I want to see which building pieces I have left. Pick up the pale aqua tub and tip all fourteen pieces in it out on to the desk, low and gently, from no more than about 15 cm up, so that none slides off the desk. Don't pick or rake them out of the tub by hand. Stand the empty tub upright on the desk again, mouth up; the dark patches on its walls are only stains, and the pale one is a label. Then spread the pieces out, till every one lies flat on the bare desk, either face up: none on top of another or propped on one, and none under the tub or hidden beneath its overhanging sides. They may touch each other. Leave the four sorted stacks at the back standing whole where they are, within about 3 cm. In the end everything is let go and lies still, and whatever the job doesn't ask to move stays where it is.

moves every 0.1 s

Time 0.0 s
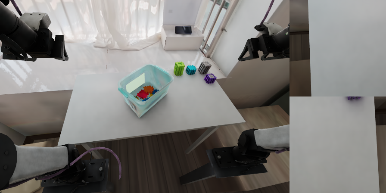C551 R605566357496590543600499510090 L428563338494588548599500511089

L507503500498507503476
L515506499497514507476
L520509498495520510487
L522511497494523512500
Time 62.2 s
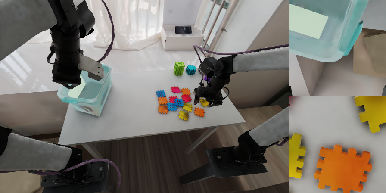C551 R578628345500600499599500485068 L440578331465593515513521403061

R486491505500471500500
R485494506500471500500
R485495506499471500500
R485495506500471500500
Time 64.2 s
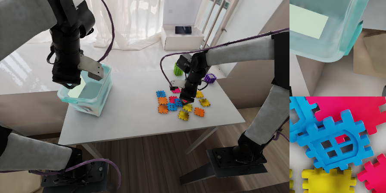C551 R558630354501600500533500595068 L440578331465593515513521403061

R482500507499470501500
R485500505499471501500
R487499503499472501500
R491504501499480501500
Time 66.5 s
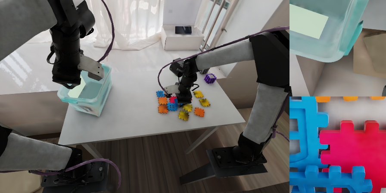C551 R554638357502600501498499600068 L440578331465593515513521403061

R499500498
R499500498
hold
hold
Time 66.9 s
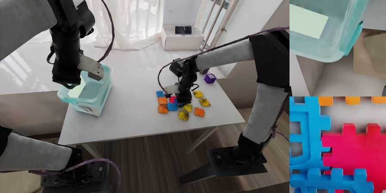C551 R553638356501600500498500600068 L440578331465593515513521403061

hold
hold
R501500499500501500460
R501500499500501500460
R501500499500501500478
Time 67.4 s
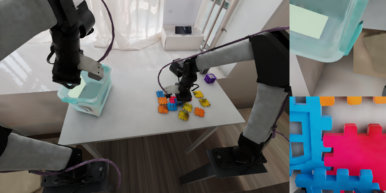C551 R553638356501600500498500600043 L440578331465593515513521403061

R501500500500500500486
R501500500500500500486
R501500500500500500486
R501482500
R500463500
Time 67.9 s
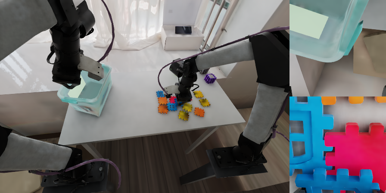C551 R554638355502600498498502600043 L440578331465593515513521403061

R492456501
R480452507503500502490
R467464508503501503490
R460477504
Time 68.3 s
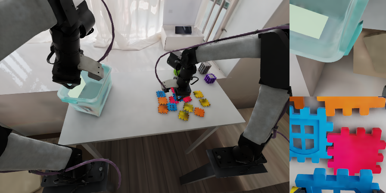C551 R547627357501600500496500600043 L440578331465593515513521403061

R460488503
R459497504
R459501504
R460499506
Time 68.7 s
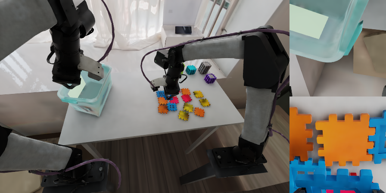C551 R534627357501600499496501600043 L440578331465593515513521403061

R458499506
R458500506
R459502506
R463503505
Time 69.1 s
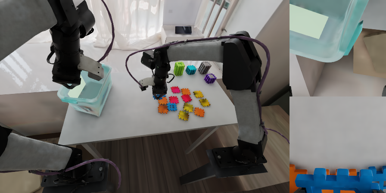C551 R521629358501600499496501600043 L440578331465593515513521403061

R470503504
R479500504
R489504503
R495507503
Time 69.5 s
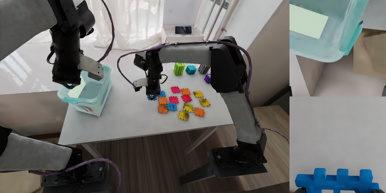C551 R515631359501600499497501600043 L440578331465593515513521403061

R496510503
R496512503
R496513504
R496512504
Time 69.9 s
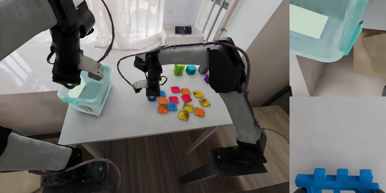C551 R515633358502600498498502600043 L440578331465593515513521403061

R495511505
R495511505
R495510505
R495508505
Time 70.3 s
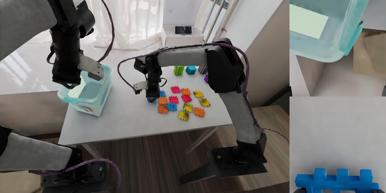C551 R515636358502600498498502600043 L440578331465593515513521403061

R495505505
R495503505
R495503504
R495503504
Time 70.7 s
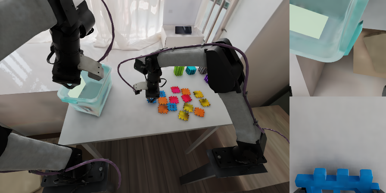C551 R515636359502600498498502600043 L440578331465593515513521403061

R496502504
R497501503
R497499502
R498498502
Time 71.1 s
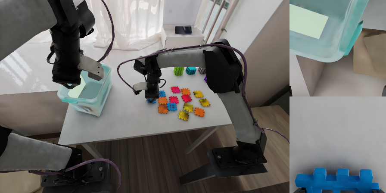C551 R514637359501600499498501600043 L440578331465593515513521403061

R498498502
R499498501
R499498501
R499498501
R499498501
R499498501
R499498501
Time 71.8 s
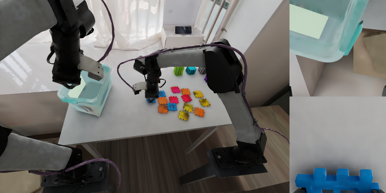C551 R514637359501600499499501600043 L440578331465593515513521403061

hold
hold
hold
hold
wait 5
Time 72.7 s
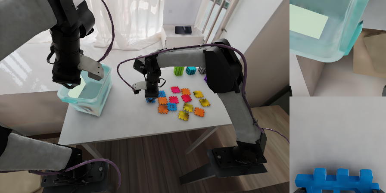C551 R514637360500600500499500600043 L440578331465593515513521403061

R501479499500499499518
R501458499500499499518
R510447496502507502514
R522445491503514505500
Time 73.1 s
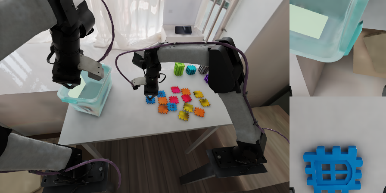C551 R513628359499600500500500600060 L440578331465593515513521403061

R534445486504520506500
R534442488506523509500
R531444493507525511500
R529448494507526511500
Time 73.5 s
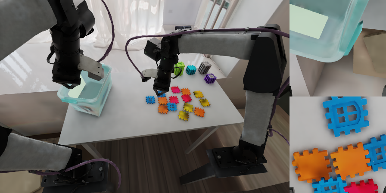C551 R522614354495600504517497598060 L440578331465593515513521403061

R528451495507526511500
R528452494507526511500
R530452493507526511500
R532452493507526511500
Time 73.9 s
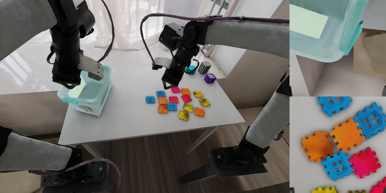C551 R531597351486598514543494590060 L440578331465593515513521403061

R533453492507527510500
R535454491506527509500
R535455491506527509500
R537456491506527509500
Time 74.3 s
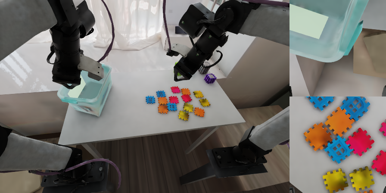C551 R540582348480595523564495577060 L440578331465593515513521403061

R537456491506527508500
R537455491506527508500
R536453492507527509500
R536450493508528510500
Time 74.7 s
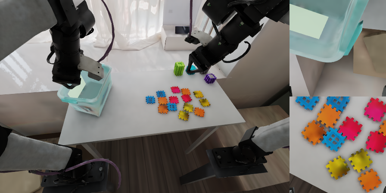C551 R548571344479593530579497562060 L440578331465593515513521403061

R537449493508528510500
R537449492508528510500
R529466495506521506500
R520482498504514503500
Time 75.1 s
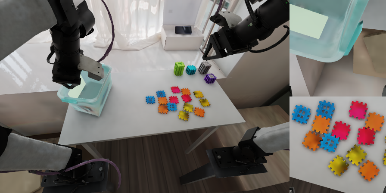C551 R556556341479589541591503542060 L440578331465593515513521403061

R513494501503508501500
R508496504503506501500
R507495505504504501500
R506495505504504501500
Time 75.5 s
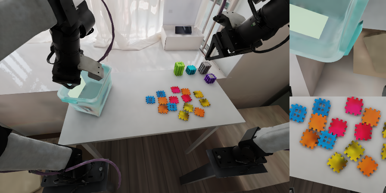C551 R559556341481589541593503537060 L440578331465593515513521403061

R505495504504503501500
R502495503504501501500
R501497503
R499499503
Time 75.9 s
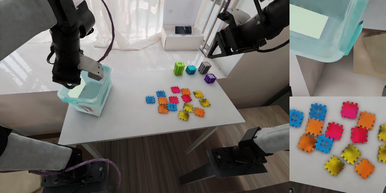C551 R560554341481588544594502535060 L440578331465593515513521403061

R498501502
R498501501
R498501501
hold
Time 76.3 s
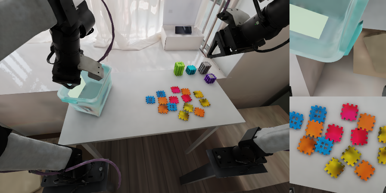C551 R560554342481587545594502535060 L440578331465593515513521403061

hold
hold
hold
hold
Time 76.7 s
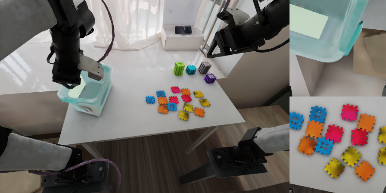C551 R560554342481587545594502535060 L440578331465593515513521403061

hold
hold
hold
hold
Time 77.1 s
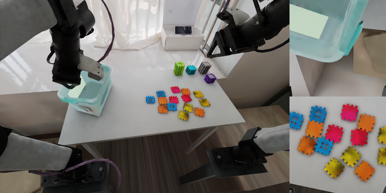C551 R560554342481587545594502535060 L440578331465593515513521403061

hold
hold
hold
hold
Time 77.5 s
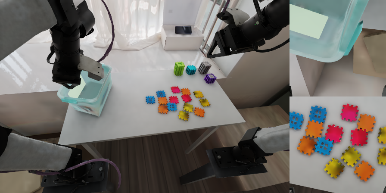C551 R560554342481587545594502535060 L440578331465593515513521403061

done
